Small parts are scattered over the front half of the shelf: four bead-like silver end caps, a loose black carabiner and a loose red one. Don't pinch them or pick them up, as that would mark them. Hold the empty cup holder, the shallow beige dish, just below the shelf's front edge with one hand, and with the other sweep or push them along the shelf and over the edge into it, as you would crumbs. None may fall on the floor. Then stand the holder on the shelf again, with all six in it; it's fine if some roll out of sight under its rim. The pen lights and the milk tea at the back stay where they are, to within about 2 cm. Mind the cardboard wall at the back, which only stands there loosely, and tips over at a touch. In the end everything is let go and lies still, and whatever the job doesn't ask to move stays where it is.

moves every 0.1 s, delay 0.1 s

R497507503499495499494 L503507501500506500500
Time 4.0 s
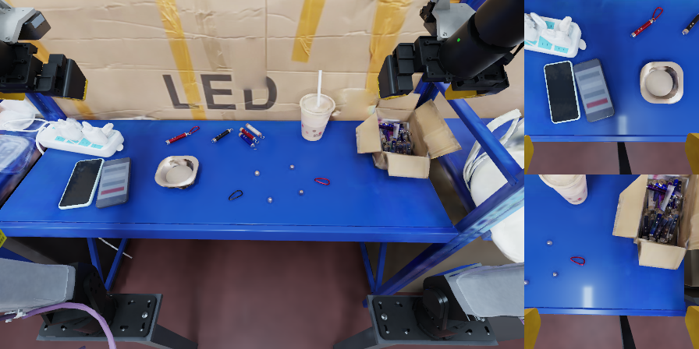C551 R563561341501589546600499500093 L410560345500587549600500498093

R493514506497489497494 L506514501500512500500
R489523510495482495488 L509522502500519500492
R486527513495477495491 L512522503502524499492
R484529515495474495487 L514519504505528499491
R483528515496473495492 L516517505507530498495
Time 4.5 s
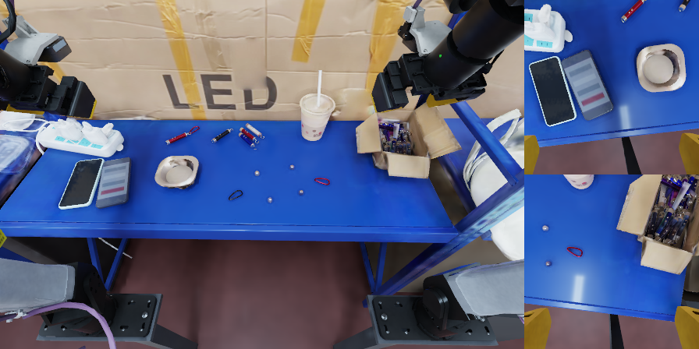C551 R560570343499592539598494518075 L412571345509590542598499481084

R482527516497472495488 L517517505507530498493
R482527516497472495491 L518517506507531498495
R482527516496472495487 L518518505507531498493
R482528516496471495492 L518520505506531497495
R481529514495471495488 L517522505505530497493
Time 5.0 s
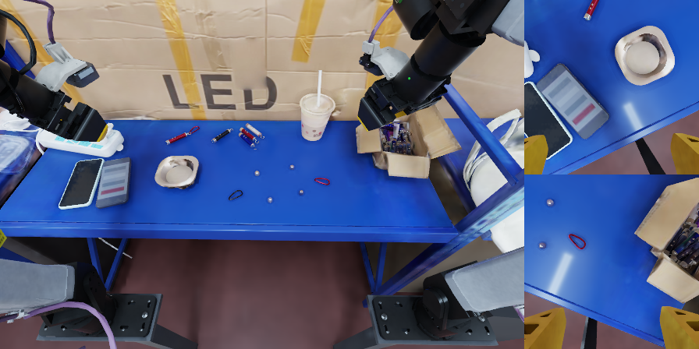C551 R556581349495595530587490548055 L416580345523589538586499449073

R480530512495471495491 L517524506504530497495
R479530512495470495487 L517526505503530496493
R480530511494470495491 L517526505503530496495
R481530511494471495488 L518526504503531496493
R481530511494471495492 L518526503502531496495
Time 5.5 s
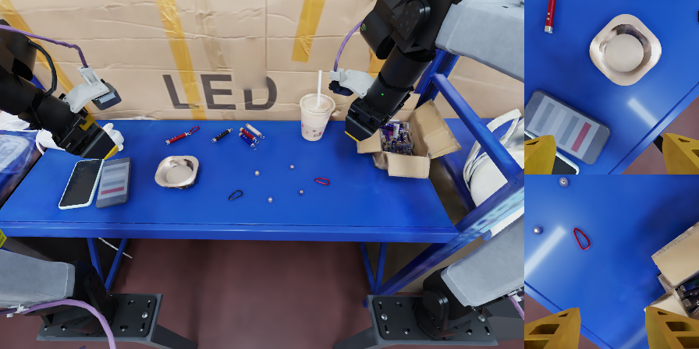C551 R550594354495598519566489574035 L420591347535589528565499424062

R480527511495471495488 L519526501502531495493
R480525512495471496491 L520526500502531495495
R480523514496471496487 L521527499501531495493
R480521515496471496491 L521526498501530495495
R484513510498478498500 L518518497501522494500
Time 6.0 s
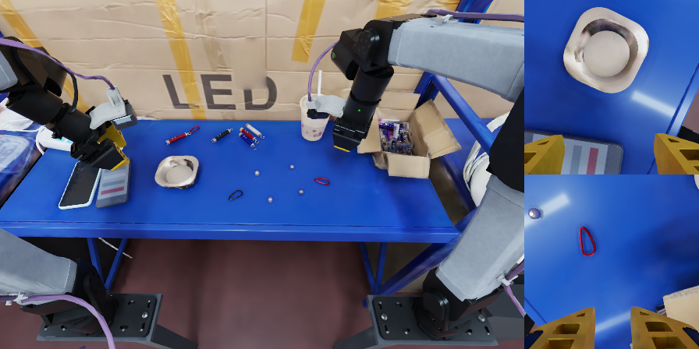C551 R544607359497600508538493592015 L424602350542589515535499406051

R486512508497480498493 L517515496500520494495
R488510507497482498493 L516513496500519494495
R488511508497483497500 L516515496499518494500
R490510504497486497500 L514511496499514494500
R492507502497488497493 L513508495499512494500
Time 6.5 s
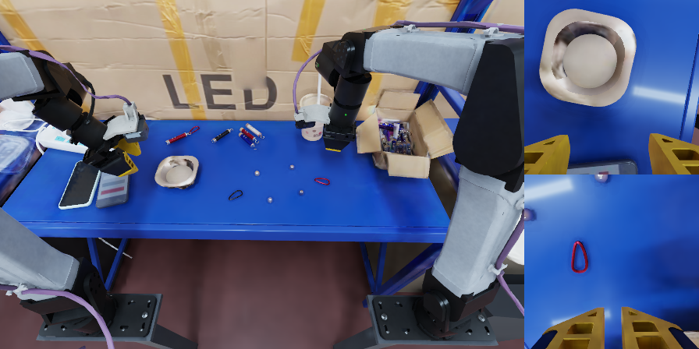C551 R540614362499600504519496598006 L427609350545589506515500401046

R494505503498489497493 L513506495499511494500
R494505503498490497500 L513507494498511494500
R495506501497490497500 L513507494498510494500
R495507501497490497500 L513507495498510494500
R495506502497490497500 L513506495497510495500
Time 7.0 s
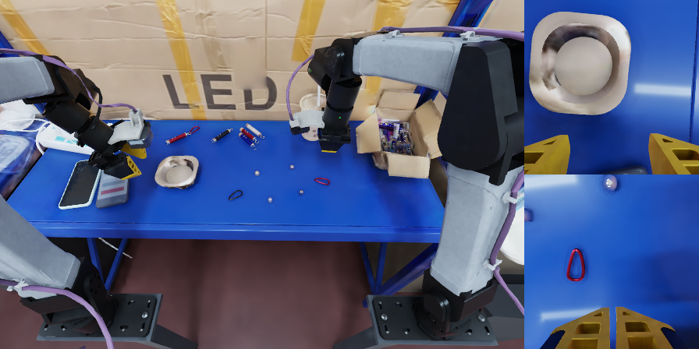C551 R538616364499600503509497600000 L428612350546589502504501400046

R496504501497492497500 L512505494497508495500
R497502500498494497500 L510502494497506495500
R499500497498496497500 L508498495498503495500
R499499497498497497500 L508498495497502495500
R499499497498497497500 L508498495497502495500
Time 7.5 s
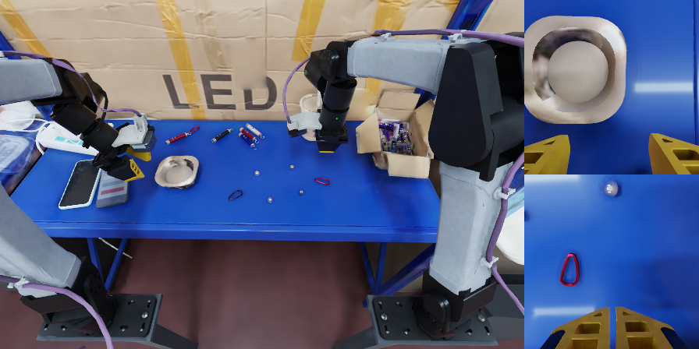C551 R537618365500600502504498600000 L429614350546589500499500400046

R499499497498498497500 L508498495497502495500
R500499497498498497500 L508498495497502495500
R500499497498498497500 L508498495497502495500
R500499497497498497500 L508498495497502495500
R500499497497498498500 L508498495497501495500
R500499496497498497500 L507497495497501496500
R501500494497498497500 L507497495497501496500
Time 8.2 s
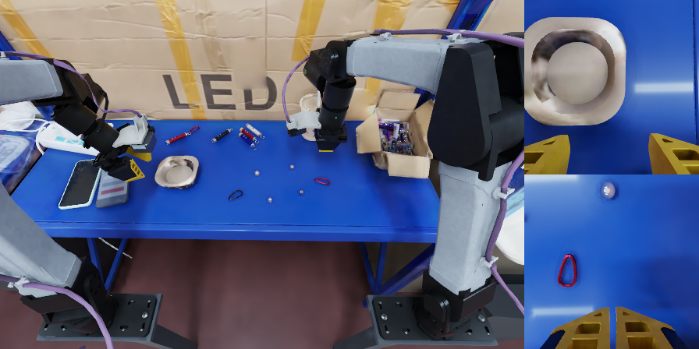C551 R537618366500600503503497600000 L429614350546589499498500400046

R501500494497498497500 L507497495497501496500
R501500494497498497500 L507497495497501496500
R501500494497498497500 L507497495497501496500
R501500494497498497500 L506497495497501496500
R501500494497498498500 L504497495497500497500
R501500495497499498500 L503497495
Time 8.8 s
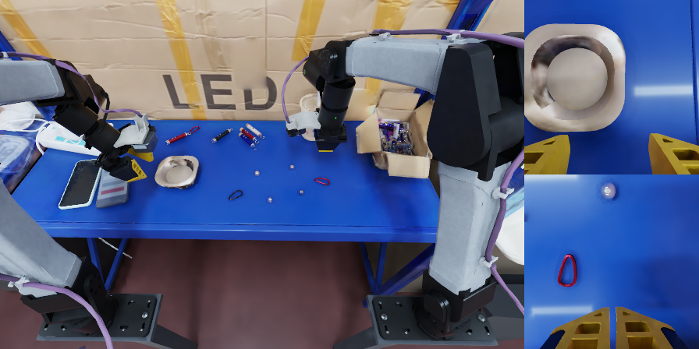C551 R537618365500600503502497600000 L431614350549587498497500400046

R502500495497499498500 L502497496
R502500496 L501497496
R502500496 L501497495
R501500496 L501497496
R501500497 L501497495
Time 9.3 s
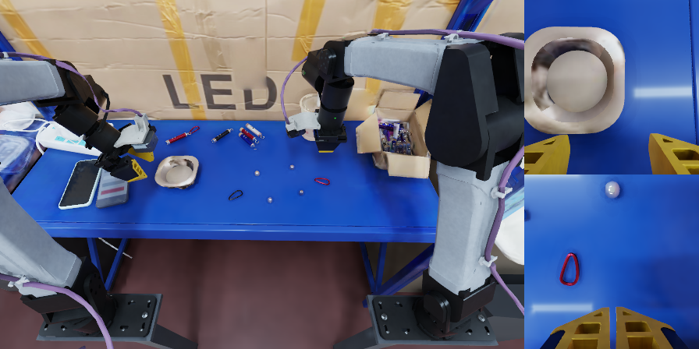C551 R537618365501600502502498600000 L431614350549587498497500400046

R501500497 L501497496
R501500497 L501497496
R501500497 L501497496
R501500497 L505503495
R501500497 L509508495498501499500
R501500498 L515518495
L518527496
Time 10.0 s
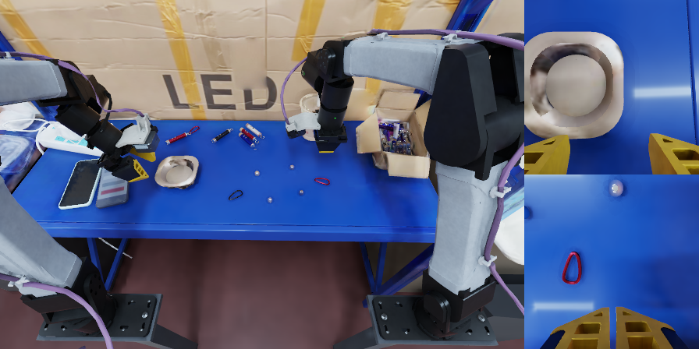C551 R537618364502600501501499600000 L433614349550587497494500400046

L516532498
L513531502500497500500
L508528505501497501500
L505525505502497501500
L502519504502496500500
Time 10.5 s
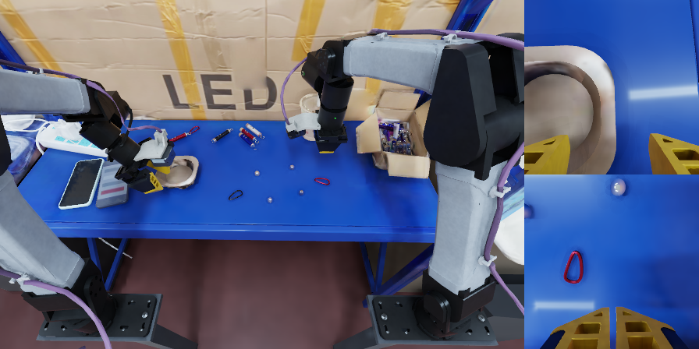C551 R537618364502600500501500600000 L439624348550587493492497400046

L500517503501496500500
L500515503501496500500
L501516502500497500500
L501513500500497500500
L501512500500497500500
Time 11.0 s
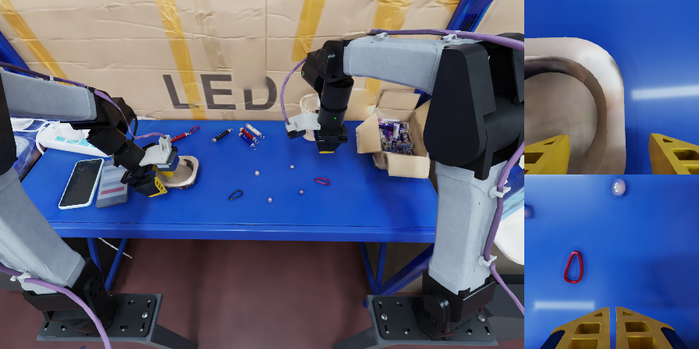C551 R537618364502600500501500600000 L439628349550587495492498400046

L500512499500497500500
L500511499499497500500
L500509499499497500500
L500505499499497500460
L500501499500497500460
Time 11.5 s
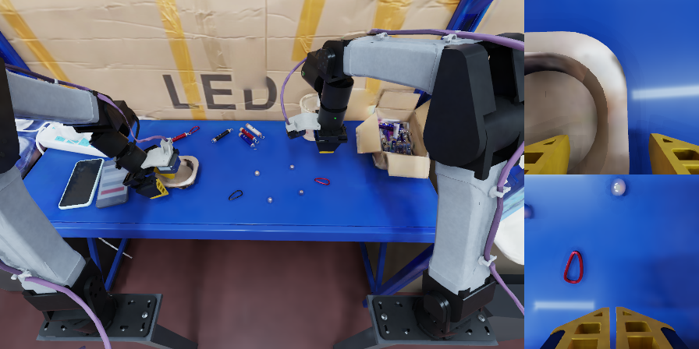C551 R537618364502600500501500600000 L439630349550587495492499400024

L500501499500497500476
L500501499500497500495
L500502499499497501500
L500502499499497501500
L499502499500497501500
L499502499500497501496
L500502499500497501496
L499502499499497501496
L499493499500497501496
L499485499500497501496
L502470496500497501496
L505457494500497501495
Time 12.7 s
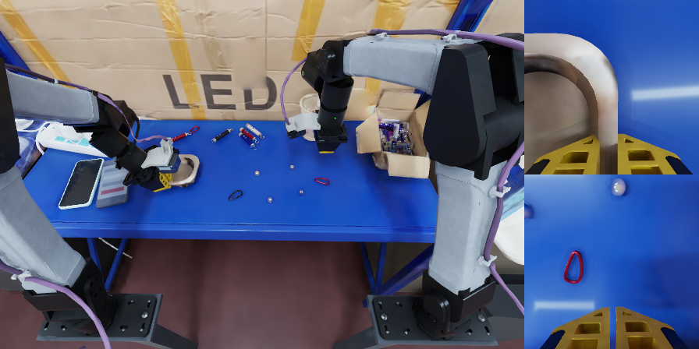C551 R537618364502600500501500600000 L440629349550586494493498400005

L517459486500497501495
L526470476499496501495
L525484473497496500495
L525494468496495500495
L526499469496493500495
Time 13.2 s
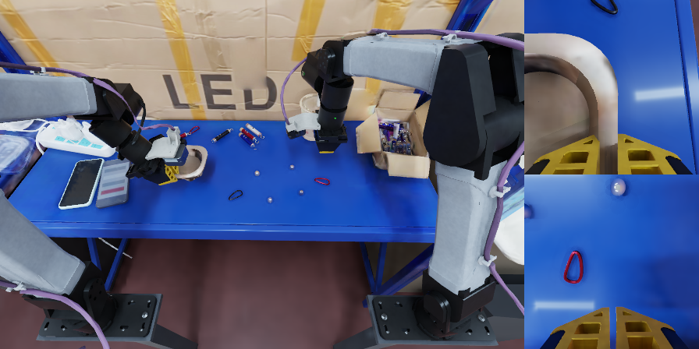C551 R537618364502600500501500600000 L449618343550587495490500400005

L531499470498493500495
L524498483502494500495
L523498488503493500495
L525500488504492500495
L531500482504493500495
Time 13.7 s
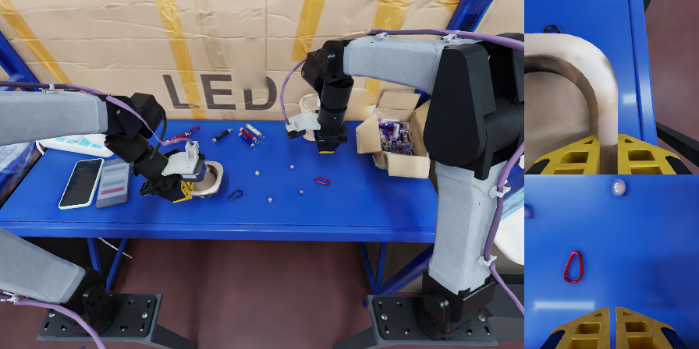C551 R537618364502600500501500600000 L461618330549587490490494401005

L522499489505493500495
L521499493505491500495
L523501493505491501495
L530501486505492501495
L522500493506492500495
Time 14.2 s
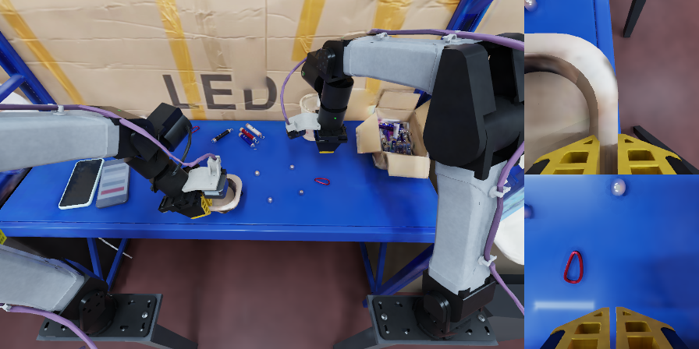C551 R537618364502600500501500600000 L473619319548587488489492401005

R500504499 L522499496507490500495
R500508499 L525499495507490500495
R501512498 L532499489507491499495
R501512498 L524499496507491498495
R501516498 L524498499507489497495
